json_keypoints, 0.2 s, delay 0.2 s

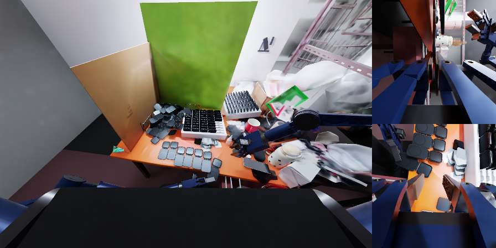R 321 -271 134, 14 44 -89, 99 -11 10, 36. L 202 -152 4, 22 -98 0, 0 0 100, 3. Base. Camera 21 -1 682, 68 1 -73, 1 -100 0
{"right": {"points": [305.0, -323.9, 240.4, 293.5, -267.6, 131.3, 349.4, -273.9, 136.8]}, "left": {"points": [175.1, -34.8, 4.0, 201.7, -151.8, 15.3, 201.7, -151.8, -7.6]}, "base": [0.0, 0.0, 0.000]}

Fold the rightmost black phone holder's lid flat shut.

{"right": {"points": [305.7, -318.6, 258.0, 290.3, -259.2, 150.9, 347.9, -263.8, 155.7]}, "left": {"points": [175.7, -35.1, 4.6, 202.3, -152.1, 15.3, 202.3, -152.2, -4.7]}, "base": [0.0, 0.0, 0.001]}
